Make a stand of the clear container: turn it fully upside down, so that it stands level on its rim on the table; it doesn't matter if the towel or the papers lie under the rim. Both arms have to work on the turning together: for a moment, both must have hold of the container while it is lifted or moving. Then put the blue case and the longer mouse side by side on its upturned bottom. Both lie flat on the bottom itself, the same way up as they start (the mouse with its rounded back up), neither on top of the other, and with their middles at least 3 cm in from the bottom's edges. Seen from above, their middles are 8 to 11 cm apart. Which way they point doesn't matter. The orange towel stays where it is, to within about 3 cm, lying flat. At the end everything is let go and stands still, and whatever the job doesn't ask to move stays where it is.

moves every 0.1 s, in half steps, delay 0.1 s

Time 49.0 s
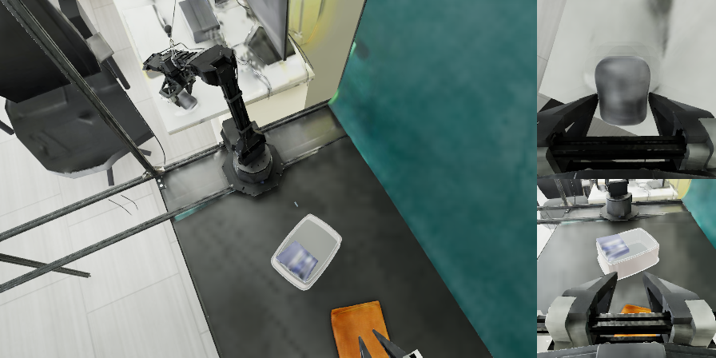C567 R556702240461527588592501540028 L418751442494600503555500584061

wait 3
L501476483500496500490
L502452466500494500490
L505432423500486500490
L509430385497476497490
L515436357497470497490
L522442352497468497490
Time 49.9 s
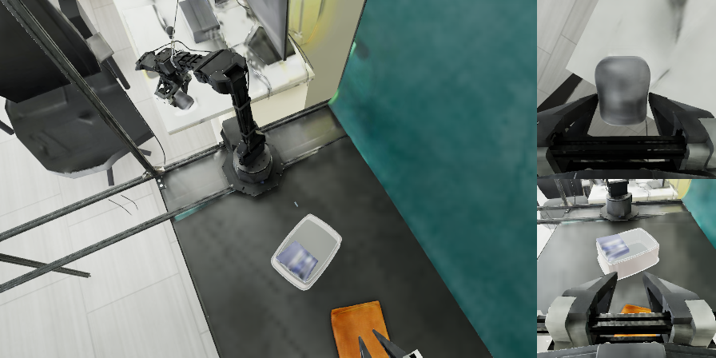C567 R556702240461527588592501540028 L418736427492600504545500590061

L531450351497464497490
L538454355496464494490
L546456356496460494490
L550458358496456494490
L554462358497452492490
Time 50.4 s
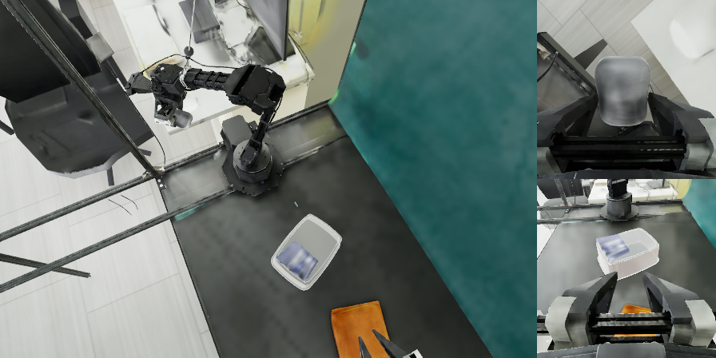C567 R556702240461527588592501540028 L423723400490599503521500598061

L558466359499446493490
L555476360500440491490
L551484365500436491490
L542500370500434491490
L536512373500432491490
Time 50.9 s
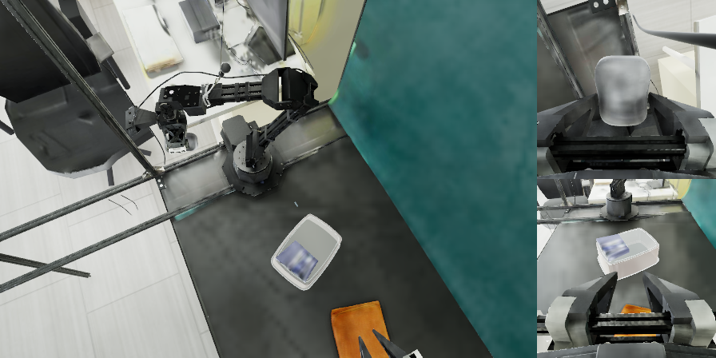C567 R556702240461527588592501540028 L433713370489599498477499597061

L539518377502432490490
L542520379502432490490
L552522381504432491490
L558522383506432492490
L570522387505430494490
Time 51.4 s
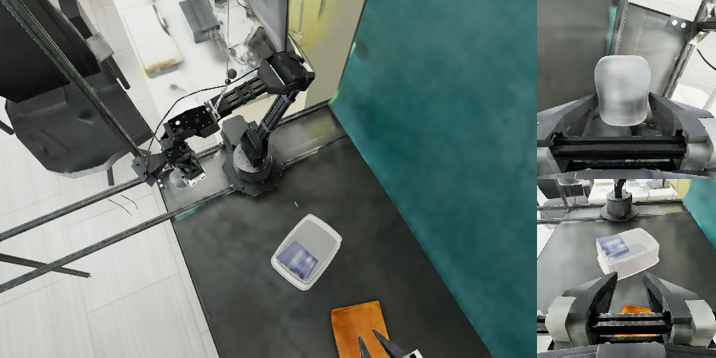C567 R556702240461527588592501540028 L443713341492599493428499569061

L575520389505432494490
L586518394504432495490
L594518396504430495490
L608518404503430497490
L618520411505430498490
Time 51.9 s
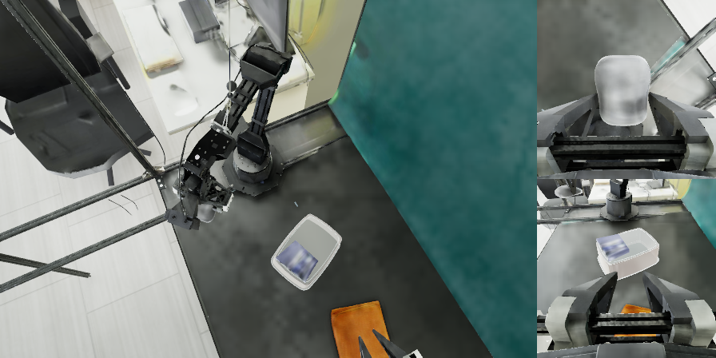C567 R556702240461527588592501540028 L459715320497600491404499529061

L629522420505432498490
L638522429505432498490
L644522445505434498490
L648524456507436499490
L650524470506438501490
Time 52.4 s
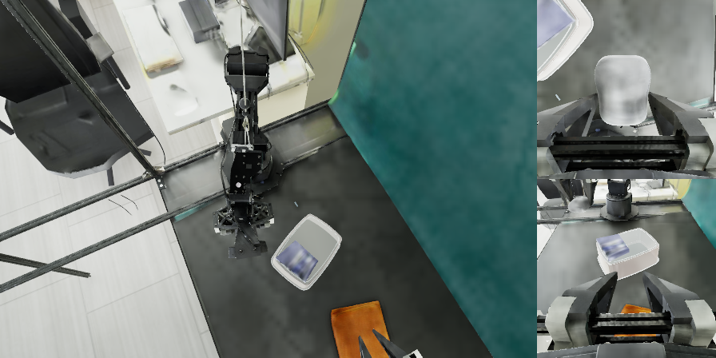C567 R556702240461527588592501540028 L487717305501600491402499478061

L652524480506438501490
L655526494504440500490
L654526505504444502490
L640532516504450502490
L624538522504456502490
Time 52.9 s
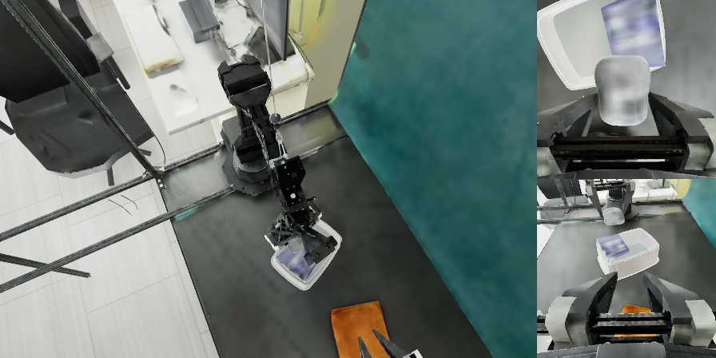C567 R556702240461527588592501540028 L523720302505600493424499435061

L590550519504468502490
L569560518505476503490
L537562510505488503490
L516562508505494503490
L500558509505498504490
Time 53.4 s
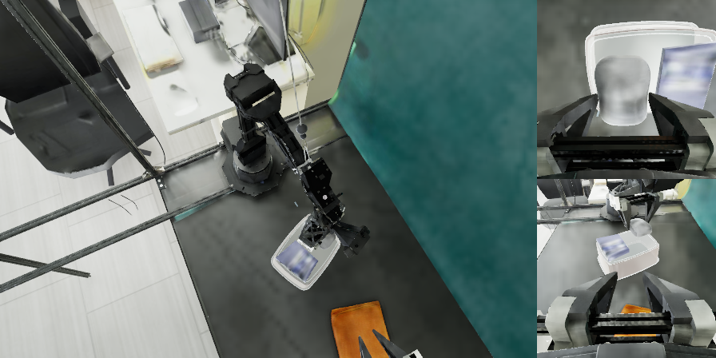C567 R556702240461527588592501540028 L537727304507600493435499424061

L496552509505498504490
L496544509506498505490
L495538511506498505490
L495530511506500505490
L494526513506498505490
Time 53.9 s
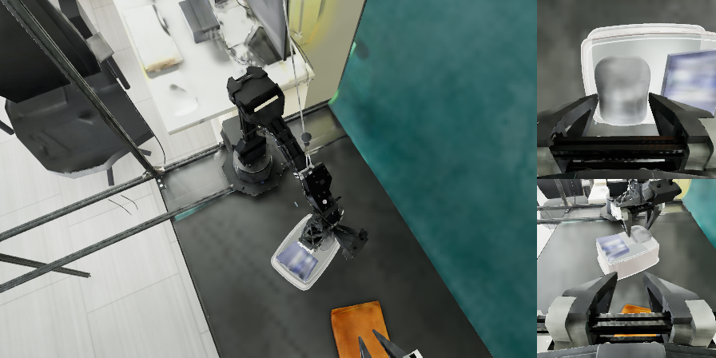C567 R556702240461527588592501540028 L537733304507599493435499424061

L494524513506498505490
L495522511507498503490
L495522511506498505490
L495520511506500505490
L496516509
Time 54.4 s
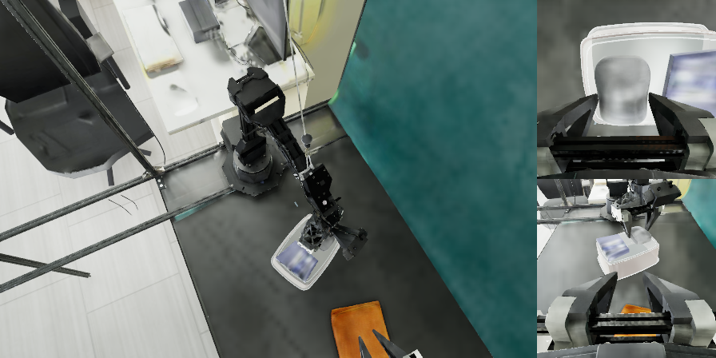C567 R556702240461527588592501540028 L537734305506600494436500423061

L497510505
L498506504
hold
hold
hold
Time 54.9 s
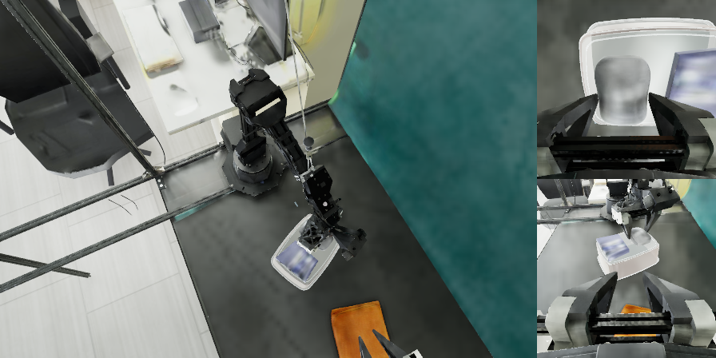C567 R556702240461527588592501540028 L536736305505600496436500423061

hold
L500500500500500500514
hold
hold
hold
hold
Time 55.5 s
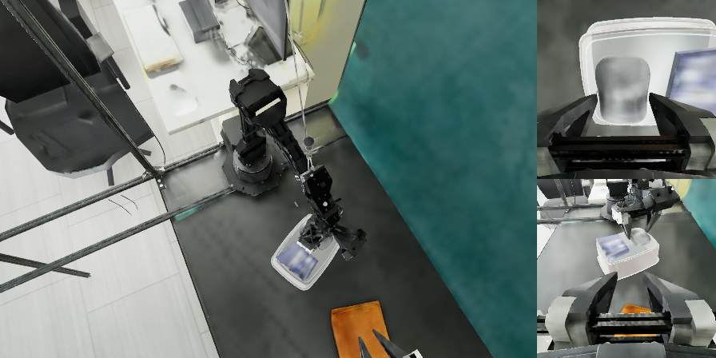C567 R556702240461527588592501540028 L536736305505600496436500423062

hold
L500488500
L500476500
L501450498
L503422493
L506404492495500496500
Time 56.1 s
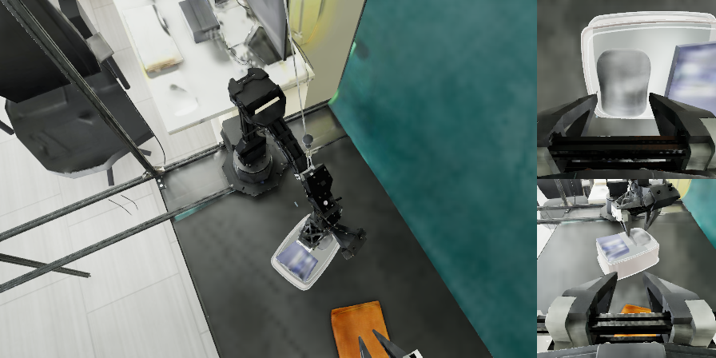C567 R556702240461527588592501540028 L536731307503600498436501423062

L506396492495500496500
L504408491495500496500
L504422491495500496500
L504450491
L504468491
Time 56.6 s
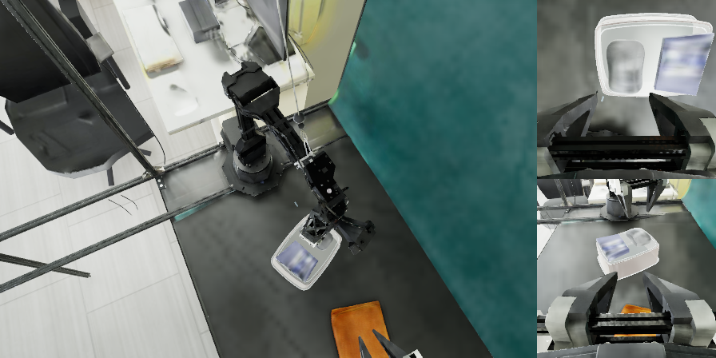C567 R556702240461527588592501540028 L536716307504600498436501423062

L502480490
L502484492
L504484491495500497500
L502484490495502497500
L501488494
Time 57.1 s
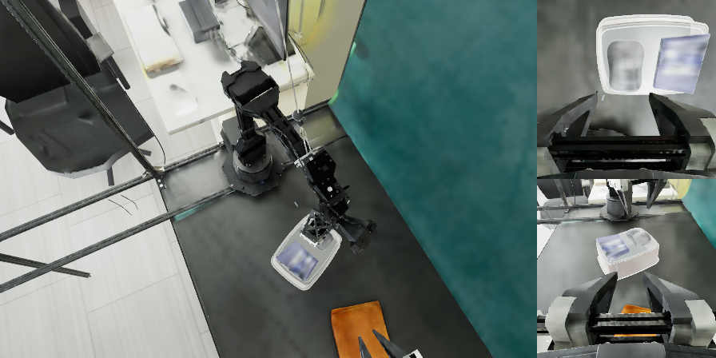C567 R556702240461527588592501540028 L536715306504600497436501423062

L500494496
L499496497
hold
hold
hold
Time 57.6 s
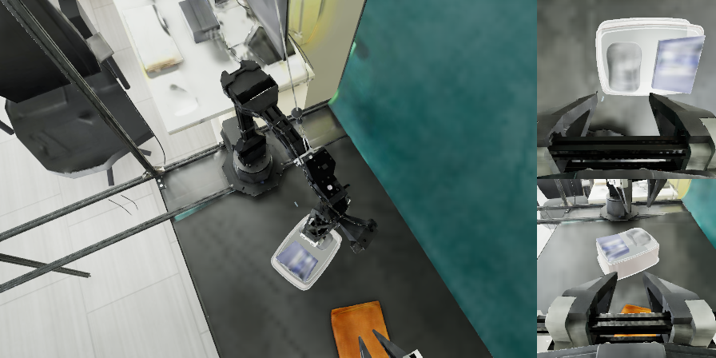C567 R556702240461527588592501540028 L536713306505600496436500423062

hold
hold
hold
hold
hold
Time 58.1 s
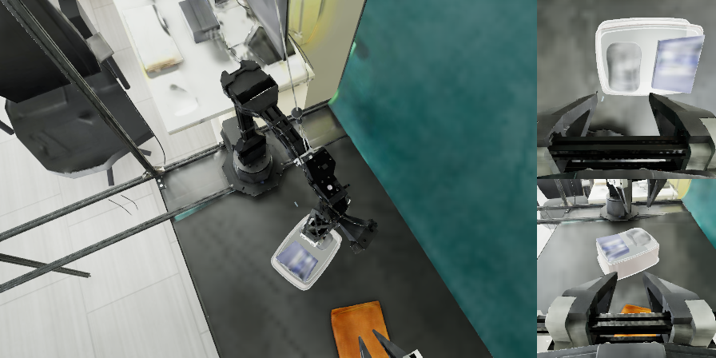C567 R556702240461527588592501540028 L536713306505600496436500423062

hold
hold
hold
hold
hold
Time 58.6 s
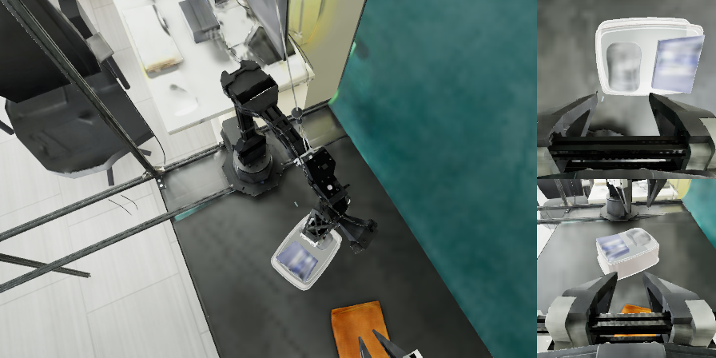C567 R556702240461527588592501540028 L536713306505600496436500423062

done
